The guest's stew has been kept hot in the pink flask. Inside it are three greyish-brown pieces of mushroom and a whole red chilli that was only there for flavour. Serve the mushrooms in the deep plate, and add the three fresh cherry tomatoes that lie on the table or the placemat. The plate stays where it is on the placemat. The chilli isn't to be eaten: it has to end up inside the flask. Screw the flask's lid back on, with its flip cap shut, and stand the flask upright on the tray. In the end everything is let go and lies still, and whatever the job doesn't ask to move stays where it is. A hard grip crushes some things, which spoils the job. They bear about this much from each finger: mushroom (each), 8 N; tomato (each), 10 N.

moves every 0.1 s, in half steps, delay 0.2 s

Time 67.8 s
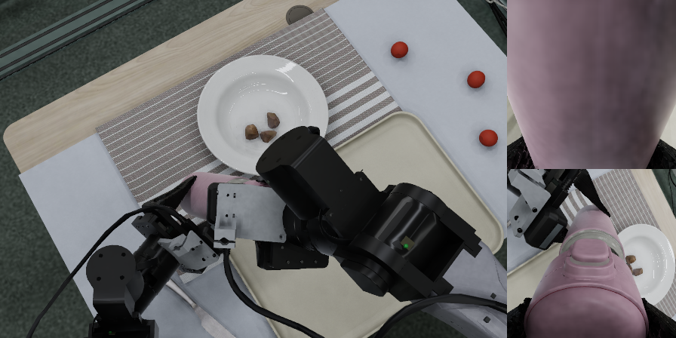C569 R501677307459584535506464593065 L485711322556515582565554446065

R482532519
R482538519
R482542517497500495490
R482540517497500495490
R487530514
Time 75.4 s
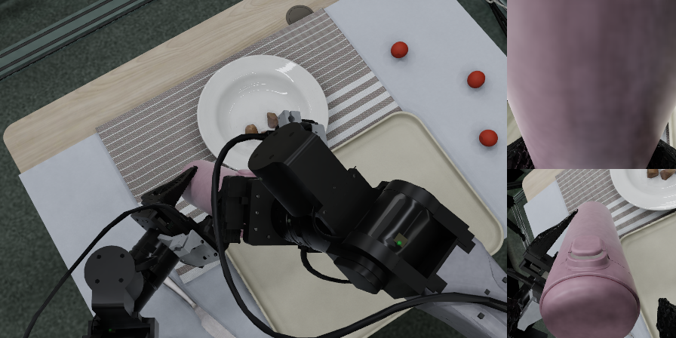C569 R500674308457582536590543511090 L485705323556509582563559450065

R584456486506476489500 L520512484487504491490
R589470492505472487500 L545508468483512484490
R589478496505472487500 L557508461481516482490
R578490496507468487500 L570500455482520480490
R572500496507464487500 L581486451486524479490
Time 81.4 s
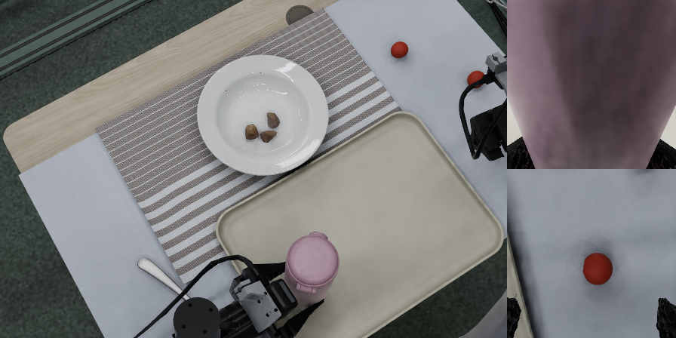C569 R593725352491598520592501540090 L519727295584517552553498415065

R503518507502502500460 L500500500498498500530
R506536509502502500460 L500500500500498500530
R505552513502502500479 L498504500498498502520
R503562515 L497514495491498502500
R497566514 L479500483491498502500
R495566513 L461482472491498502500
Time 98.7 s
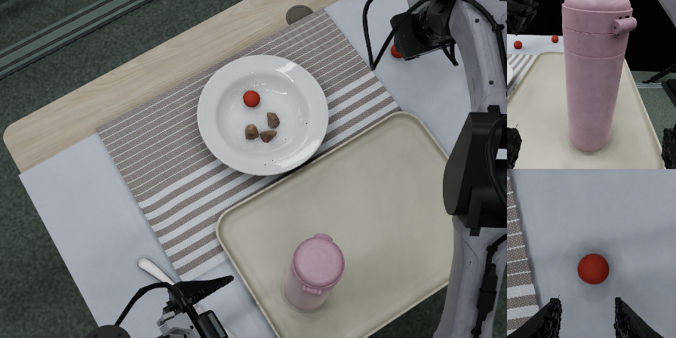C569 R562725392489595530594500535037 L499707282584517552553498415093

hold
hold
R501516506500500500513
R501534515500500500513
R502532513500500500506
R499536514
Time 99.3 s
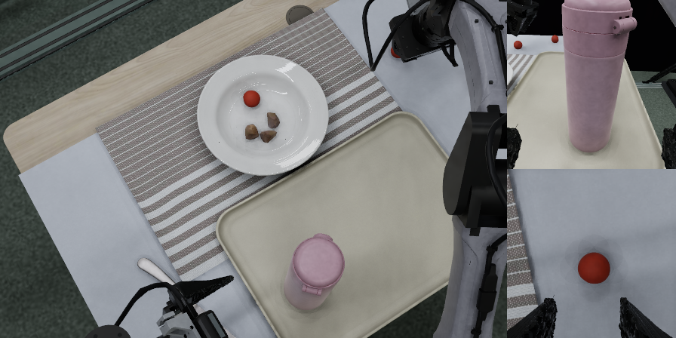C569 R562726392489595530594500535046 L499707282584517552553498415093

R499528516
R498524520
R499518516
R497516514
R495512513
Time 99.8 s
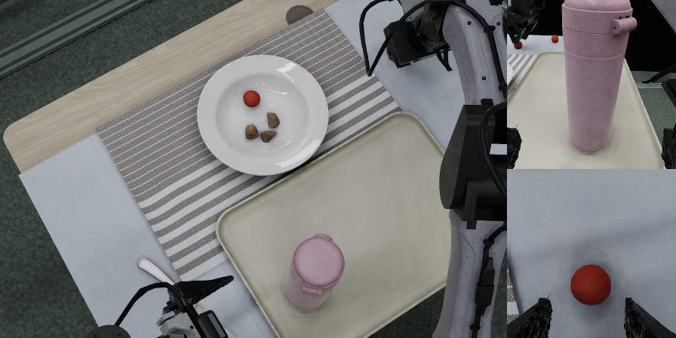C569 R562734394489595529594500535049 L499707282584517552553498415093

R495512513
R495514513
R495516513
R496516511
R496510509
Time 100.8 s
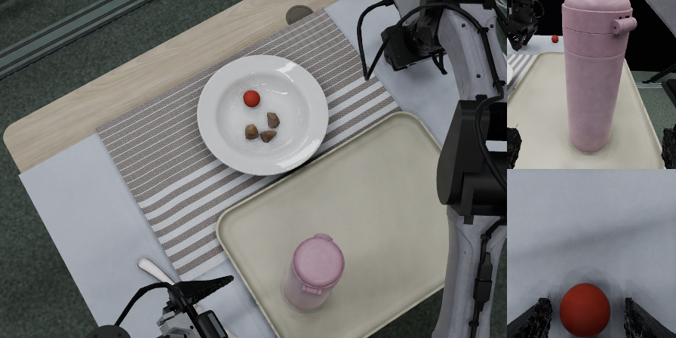C569 R562739396489595529594500535049 L499707282584517552553498415093

R499498506
R499498506
R499498504
R499498504
R499498504
R499498504
R499498504
R499498504
R499498504
R499498504
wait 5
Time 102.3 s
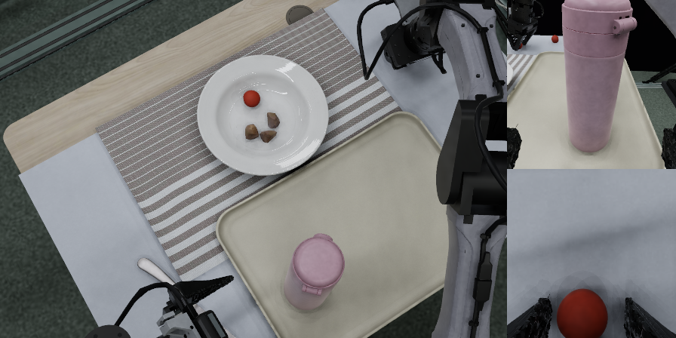C569 R562739396489595530594500535049 L499707282584517552553498415093

R500498498500500500495
R500498498500500500495
R500498498500500500495
R500498498500500500495
R500498498500500500495
R500498498500500500495
R500498498500500500495
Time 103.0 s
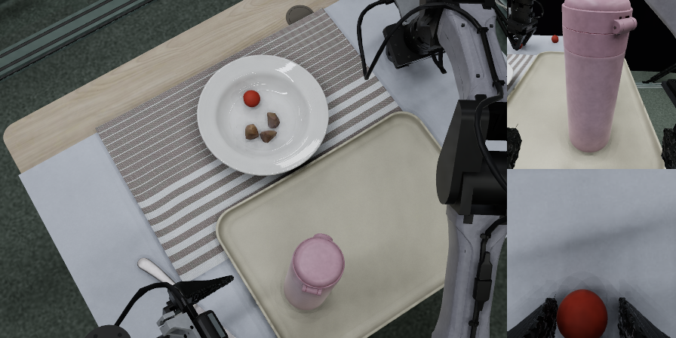C569 R562739396489595530594500535041 L499707282584517552553498415093

R500498498500500500495
R500498498500500500495
R500498498500500500495
R500498498500500500495
R500498498500500500495
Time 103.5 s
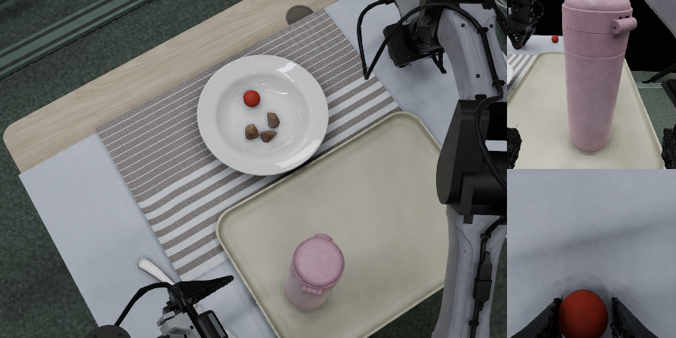C569 R562739396489595530594500535032 L499707282584517552553498415093

R500498498500500500495
R500500498500500500495
hold
hold
hold
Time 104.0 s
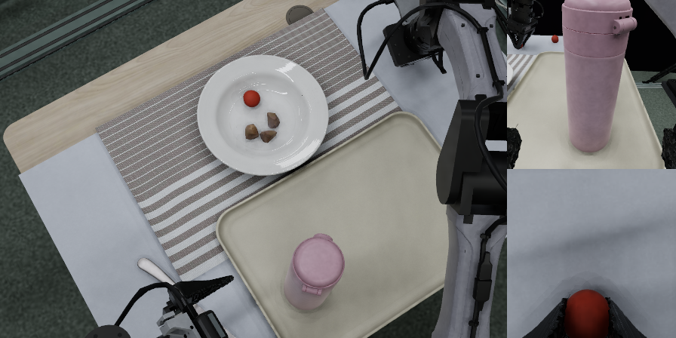C569 R562739396489595530594500535024 L499707282584517552553498415093

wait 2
R498462498
R496426497
R480404488498504500500
R464390485500510500500
R439410467498514500500
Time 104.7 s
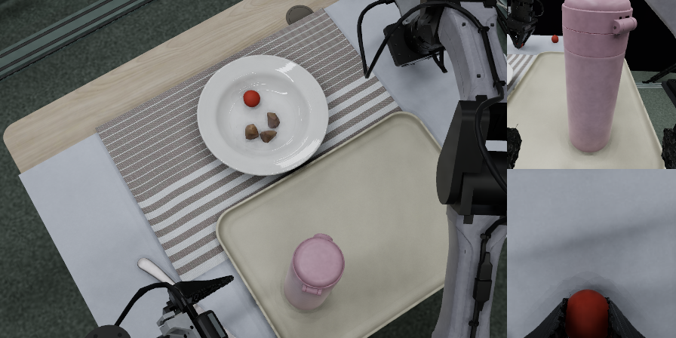C569 R562736396489595529594501534023 L499707282584517552553498415093

R421420457498518500500
R428428461502518498500
R431446459500522498500
R436462463500526498500
R434470464502530498500
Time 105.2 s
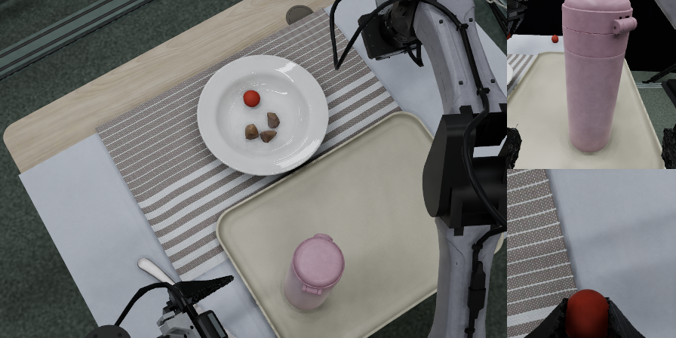C569 R549726391490595528596501528023 L499707282584517552553498415093

R449468478506524499500
R446460483510524500500
R444454485513526498500
R435454479511528498500
R446456485510522500500
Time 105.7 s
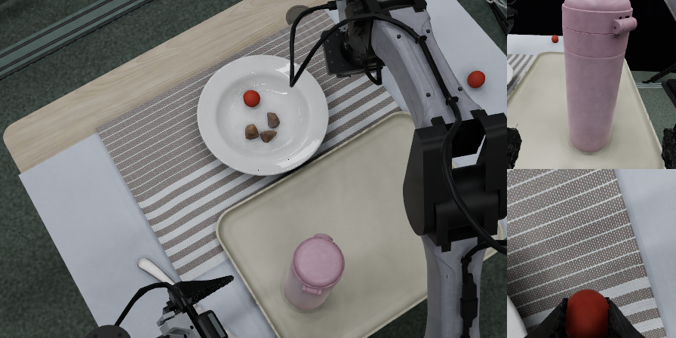C569 R536727383495597525599501516023 L499707282584517552553498415094

R442460482508522500500
R446464477508526500500
R437464469507528497500
R452464474506522499500
R452470474506520499500
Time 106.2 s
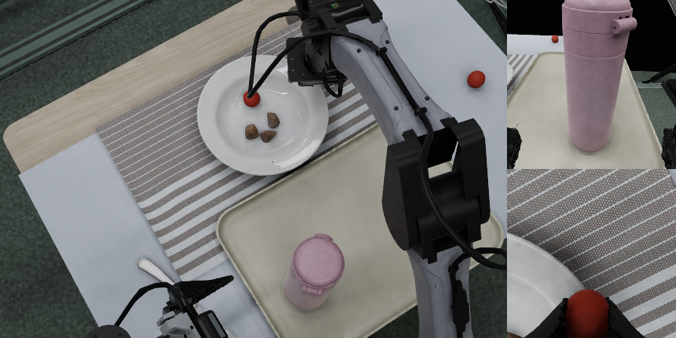C569 R523726378499596526600500504023 L499707282584517552553498415094

R462476476505522497500
R464478476505522497500
R470488478503520496500
R475496481501516496500
R487504485501514496500
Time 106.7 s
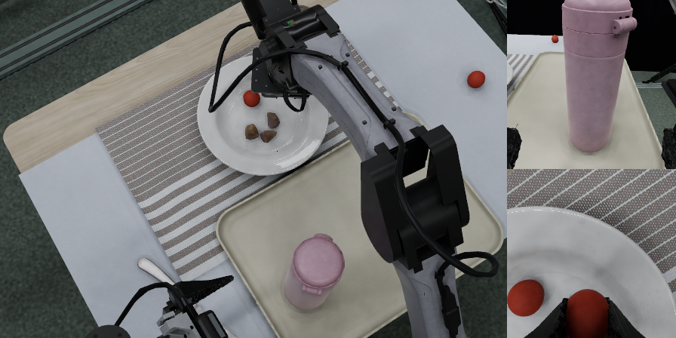C569 R511726373501596528600500495023 L499707282584517552553498415094

R498506489499510494500
R504512493499508494500
R505514497501504494500
R504518499501504494500
R502516502
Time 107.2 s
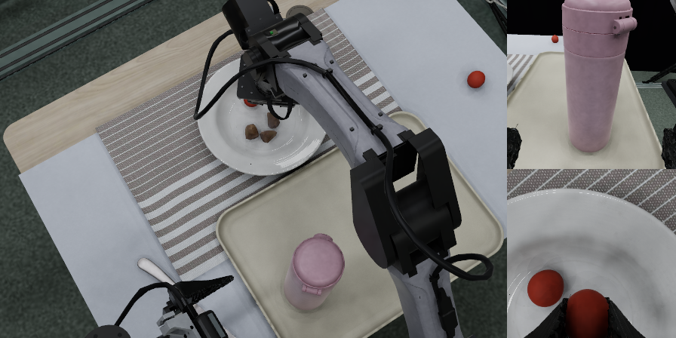C569 R508727371502596528599501489023 L499707282584517552553498415094

R499512506
R499512506
R499510504
R499504504
R499502504
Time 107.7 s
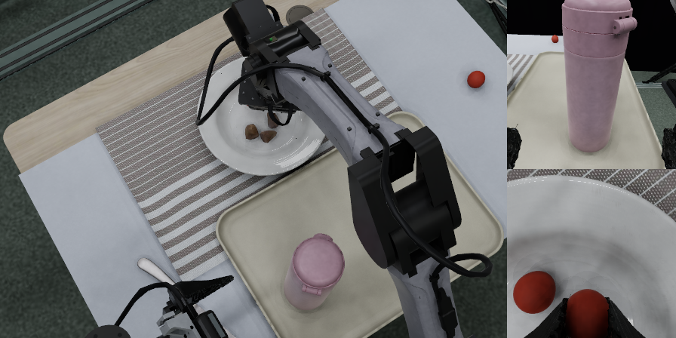C569 R508731370503596528599500488023 L499707282584517552553498415094

hold
hold
hold
hold
hold
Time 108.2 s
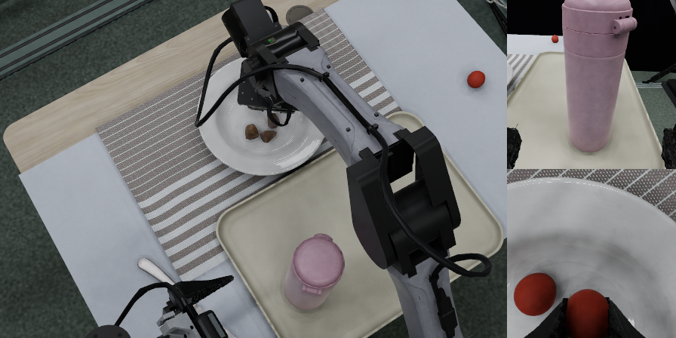C569 R508731370504596529599500488023 L499707282584517552553498415094

hold
hold
hold
hold
R498494502
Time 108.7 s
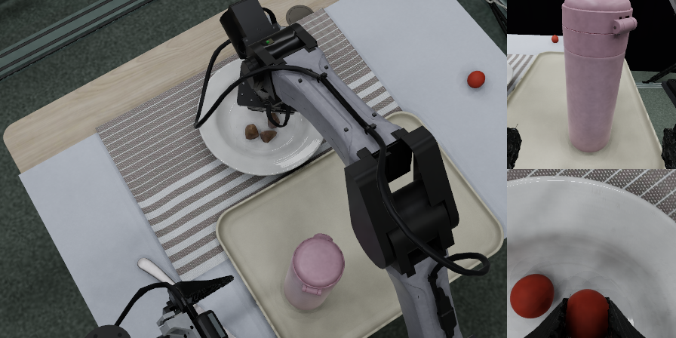C569 R508731370505596529599498487023 L499707282584517552553498415094

R500496500
R500498498
hold
R500500498498498500514
R500500498498498500514
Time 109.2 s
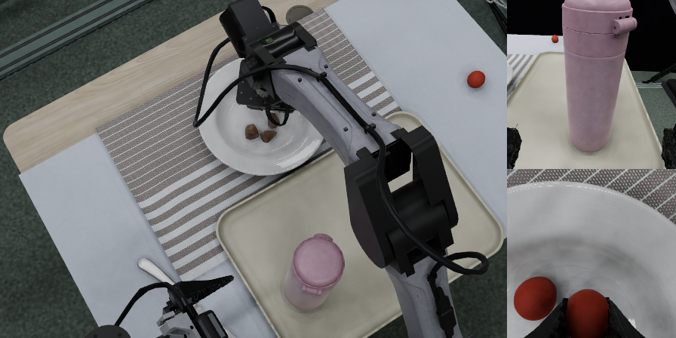C569 R508731371505595529599499487023 L499707282584517552553498415094

R500500500500500500508
hold
hold
hold
R515476499498498500500
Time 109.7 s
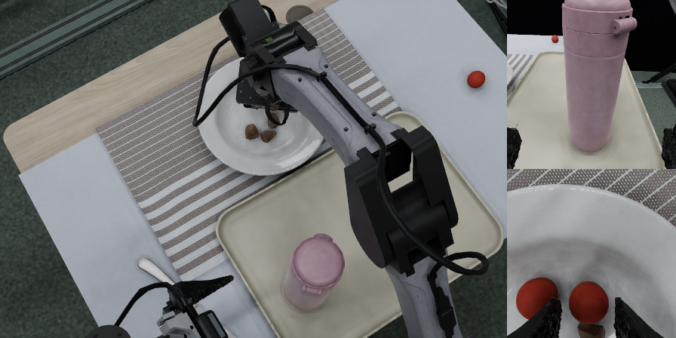C569 R508731371505595530599499487037 L499707282584517552553498415094

R527448499498496500500
R552440504498492502500
R572436506500488502500
R574442507500488502500
R581444504501486504500
R578456497501482504500
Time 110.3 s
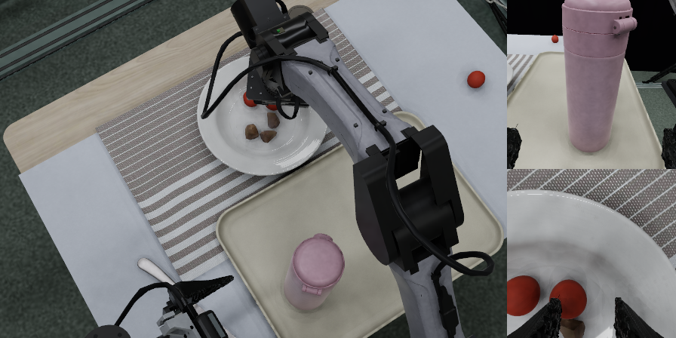C569 R514728372506596527599497489037 L499707282584517552553498415094

R583468492499478504500
R590470500501478504500
R591468506503478507500
R586466509505476507500
R553466509507480507500
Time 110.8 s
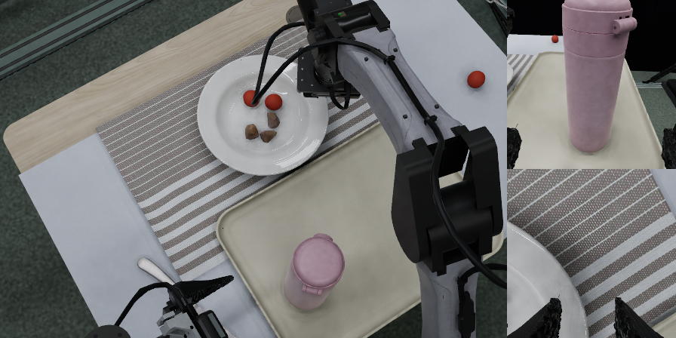C569 R532725372506597523600495495037 L499707282584517552553498415094

R551466508509478508500
R558466508509478508500
R574466507509476508500
R560464508509482506500
R564466509509482506500
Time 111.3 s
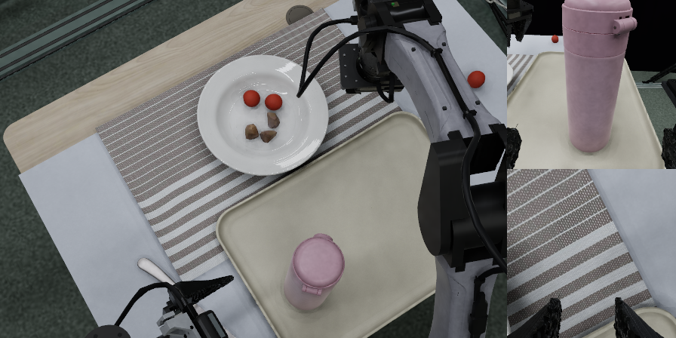C569 R546725374503598521600496504037 L499707282584517552553498415094

R562466506509480506500
R572466508509478508500
R554464507509482506500
R561464510507482506500
R560464514507478506500
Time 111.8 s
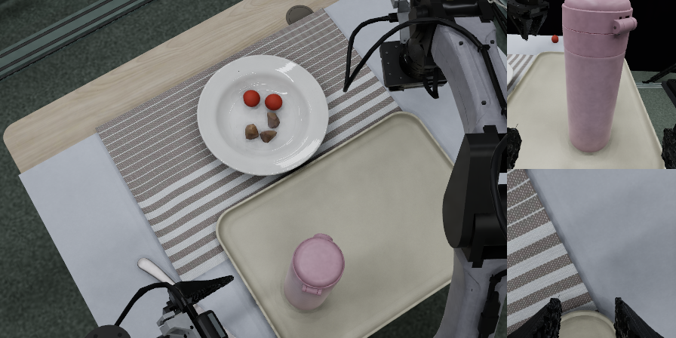C569 R561725375501598520599497510037 L499707282584517552553498415094

R571466514507476507500
R554486507503482507500
R560506498497482505500
R553512499494480507500
R555508503496480507500
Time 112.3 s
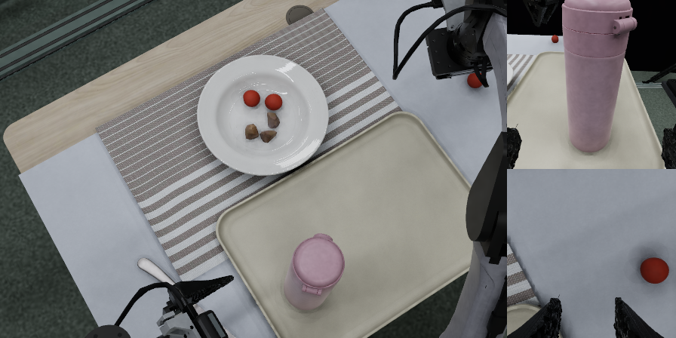C569 R576719378500597525599496516037 L499707282584517552553498415094

R546502503498482508500
R539506498499486506500
R529510498499486506500
R521514498498486508500
R518514502500488508500
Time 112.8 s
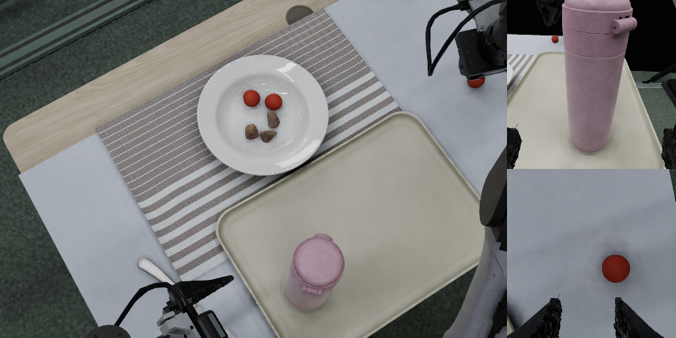C569 R586721379499598522597496523037 L499707282584517552553498415094

R516510501500490508500
R516508501502492509500
R514504503503492507500
R514506501503492507500
R514506503503494507500
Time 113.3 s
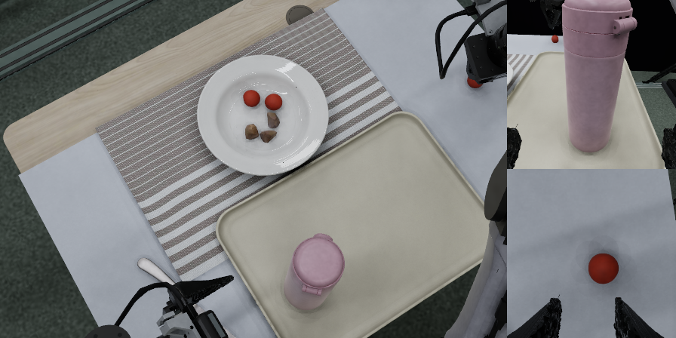C569 R590724379497598520596497527037 L499707282584517552553498415094

R509504504503494507500
R505500505503496507500
R501498504503496507500
R500498502502496509500
R500500500502496509500
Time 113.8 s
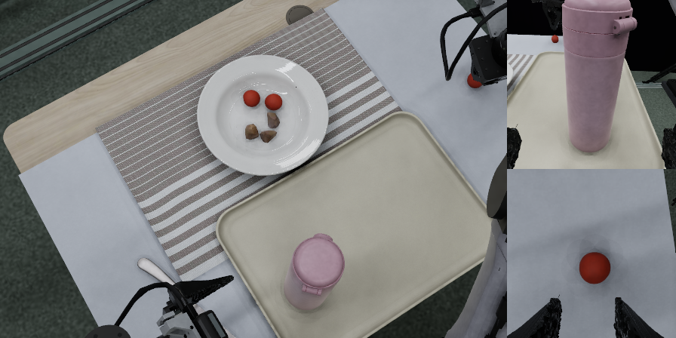C569 R592725379497598520596497528037 L499707282584517552553498415094

R500502498502496509500
R500500498501496506500
hold
hold
hold
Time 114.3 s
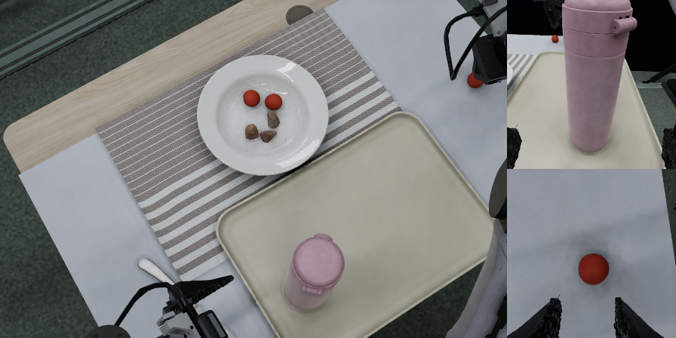C569 R592725379495598521596499529037 L499707282584517552553498415094

hold
hold
hold
R503518505500502500512
R507536507500502500512
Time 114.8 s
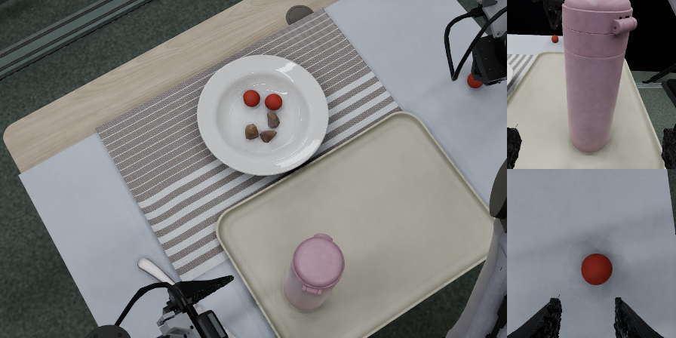C569 R592725379493598521595500530037 L499707282584517552553498415094

R507536507500502500507
R506542509
R504542511
R504544511
R503540507
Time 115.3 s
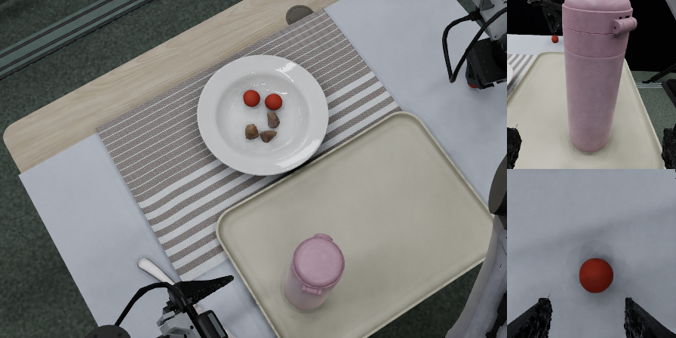C569 R592729380493598520595501530049 L499707282584517552553498415094

R501538504
R501534504
R499534506
R499538506
R497540504
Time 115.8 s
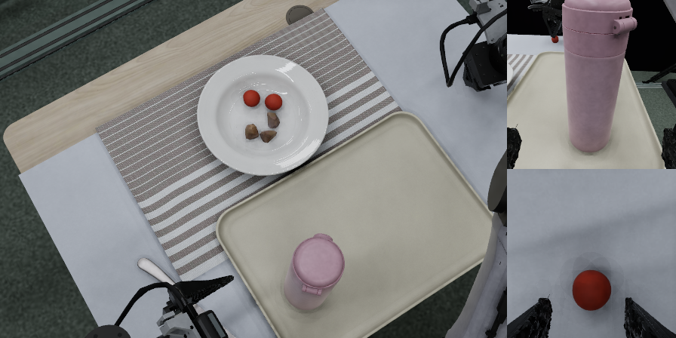C569 R592733381493598520595501530049 L499707282584517552553498415094

R497538504
R496530501
R497522504
R496518501
R496518501
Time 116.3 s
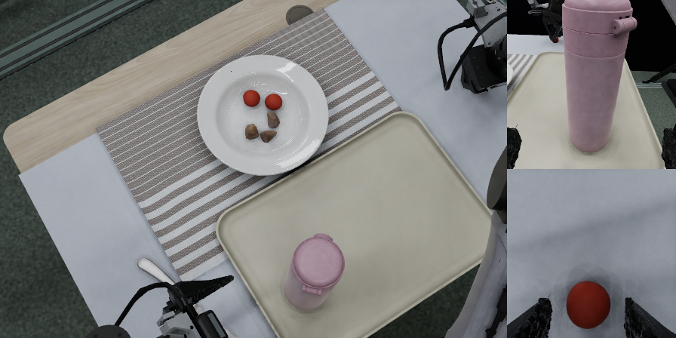C569 R593736381493598520595501530049 L499707282584517552553498415094

R496518501
R496518499
R496516499
R498510500
R500504502
hold
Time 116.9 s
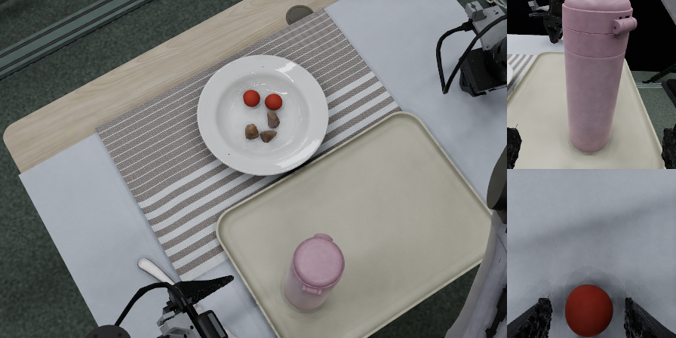C569 R593738381493598520595501530049 L499707282584517552553498415094

hold
hold
hold
hold
R500500498500500500495
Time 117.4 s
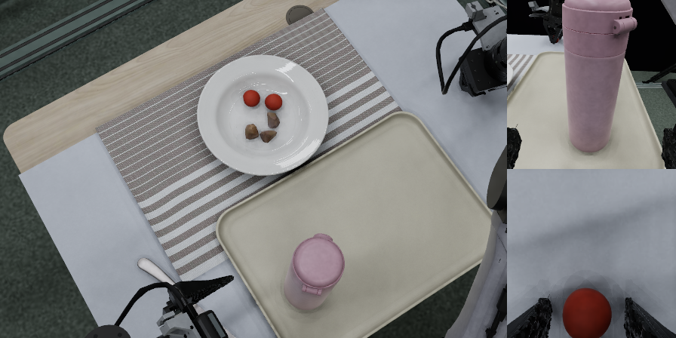C569 R593738382493598521596500529049 L499707282584517552553498415094

R500500498500500500495
R500498500500498500495
R500496500500498500495
R500496500500498500495
R500496500500498500495
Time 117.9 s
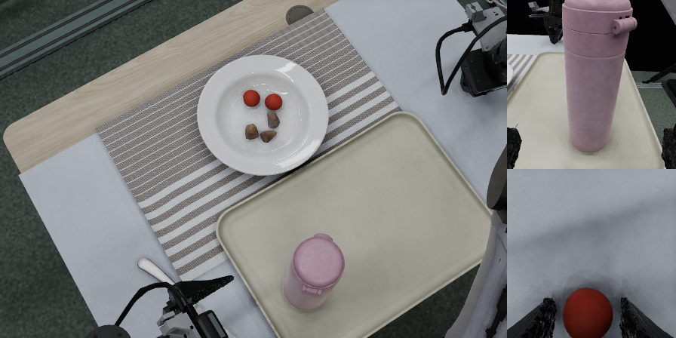C569 R593739381493598520596501529043 L499707282584517552553498415094

R500496500500498500495
R500496500500498500495
R498498500500500500495
R498496502502500500495
R500496502502500500495
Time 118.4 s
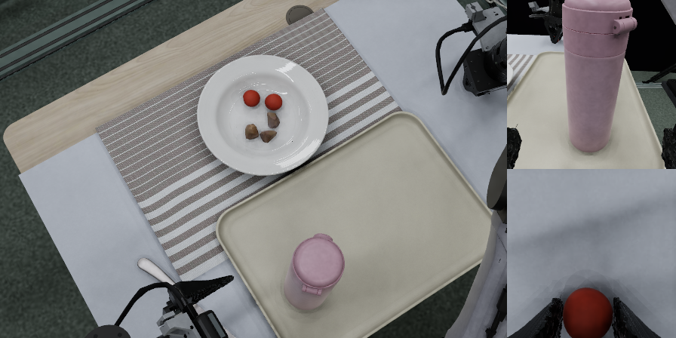C569 R593739381493598520596501529034 L499707282584517552553498415094

R500498500500500500495
R500498500500500500495
R500498500500500500495
hold
hold
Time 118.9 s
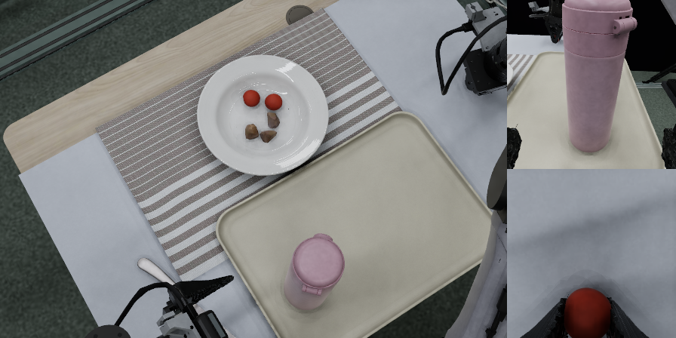C569 R593739381493598520596501529025 L499707282584517552553498415094

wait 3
R498460502
R496422501
R476402497
R459402492
R429426475
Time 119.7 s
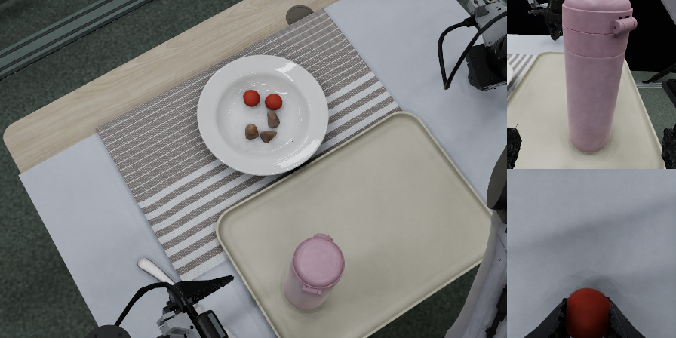C569 R593734382493597521596500529023 L499707282584517552553498415094

R409430475
R412430480505502497500
R415444477505504497500
R423460478505506495500
R424472481503508495500
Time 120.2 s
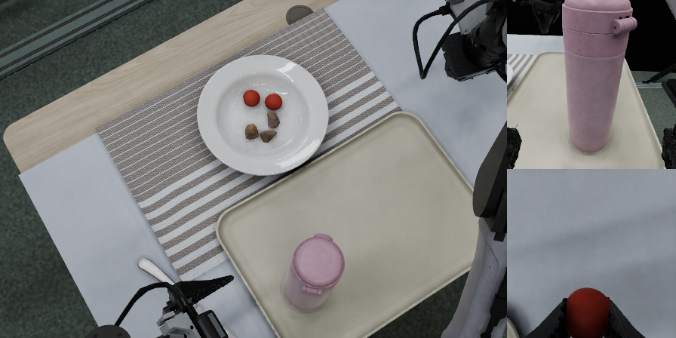C569 R578726380491598519595503532023 L499707282584517552553498415094

R445474491507508493500
R442468496509508494500
R440466496511508494500
R428462494512508492500
R442464496511506494500
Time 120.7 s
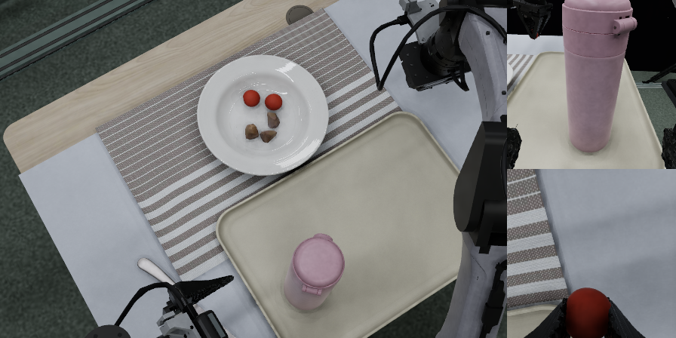C569 R563726375490598515595504532023 L499707282584517552553498415094

R440464496513508495500
R440466496513508495500
R430468492511510494500
R439466498513508495500
R438466496513508495500
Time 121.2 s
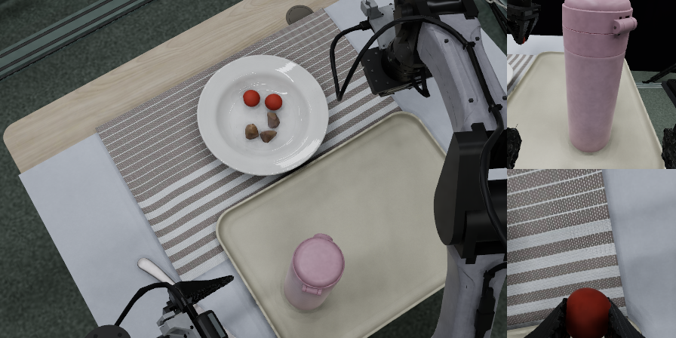C569 R548726373491598515595503532023 L499707282584517552553498415094

R438466496511508496500
R432466494511510496500
R444466497513508497500
R439466498513508497500
R437466499513508497500
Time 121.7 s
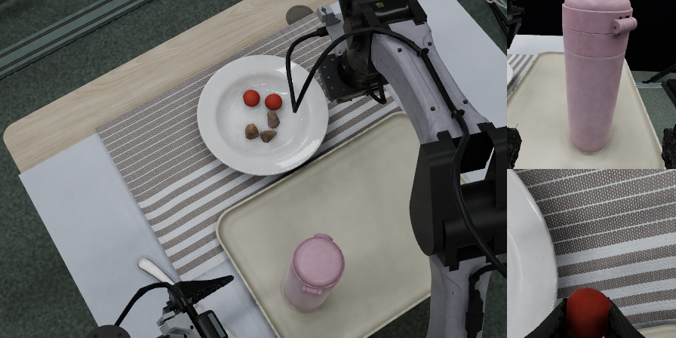C569 R533726370491598515595503532023 L499707282584517552553498415094

R426466501513508497500
R438464506513508497500
R436470505511508496500
R437484499507510495500
R430494494506510493500
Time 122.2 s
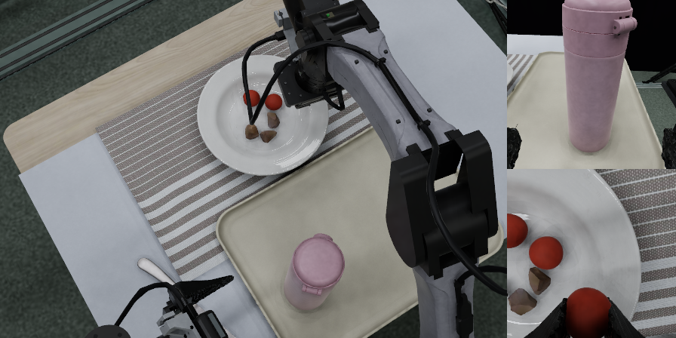C569 R518723368490598519594503533023 L499707282584517552553498415094

R445502491502508492500
R445510489500508492500
R451512492502508492500
R454512497502510492500
R458520494502508492500
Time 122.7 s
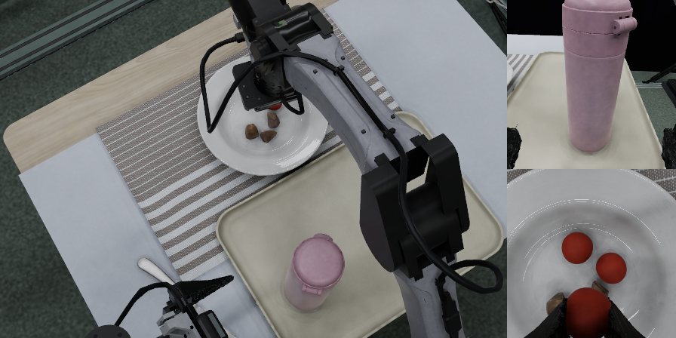C569 R503722366490597520594503533023 L499707282584517552553498415094

R470522498504508493500
R482522500504508493500
R491518504506508493500
R496518507506506493500
R498520510505504495500
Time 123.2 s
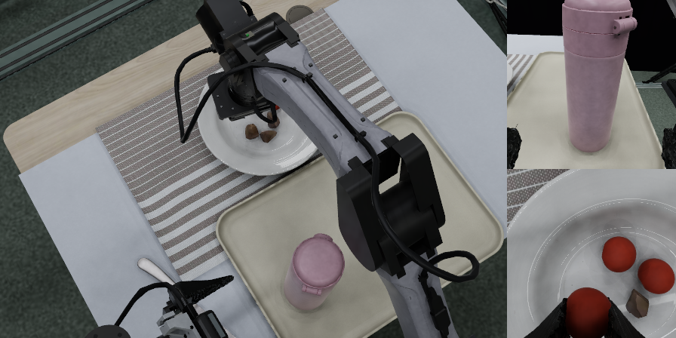C569 R495726364491598519595502531023 L499707282584517552553498415094

R500524510505504495500
R500530510505504495500
R503534507505504495500
R503534505504504493500
R503528505504504493500
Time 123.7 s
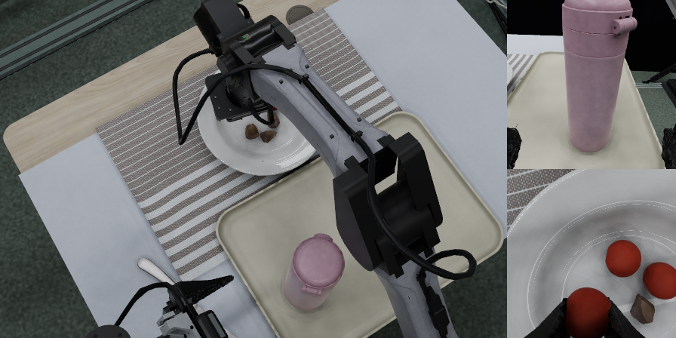C569 R495727364491598519595502531023 L499707282584517552553498415094

R500518508505504495500
R500514508505504495500
R503516507505504495500
R503516505505504495500
R503516505506504493500
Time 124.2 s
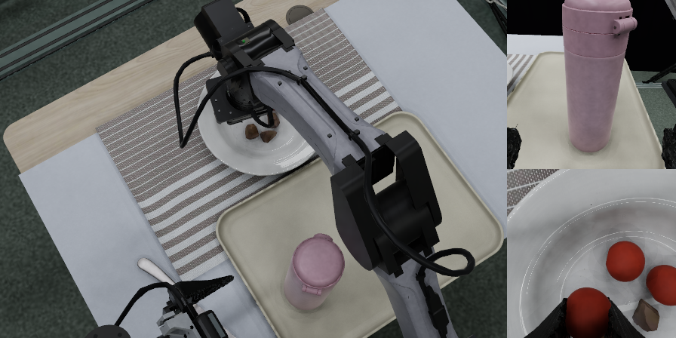C569 R495729364491598519595502531023 L499707282584517552553498415094

R501510504503502495500
R499506504
R499504504
hold
hold
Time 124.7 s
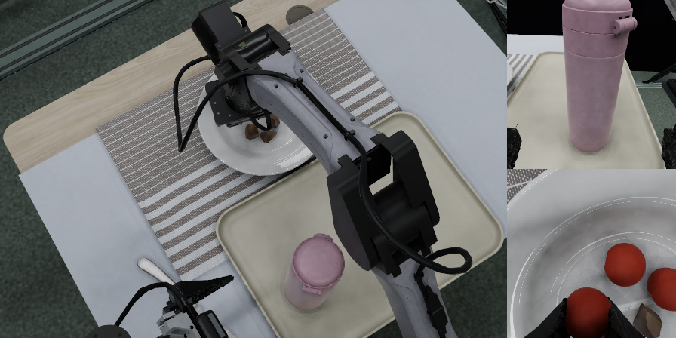C569 R495731365494598521596500530023 L499707282584517552553498415094

hold
R500496502
R500496502
R500496502
R500496502
R500496502
R498496502
R500496502502500500514
R500496502502500500514
R500496502502500500508
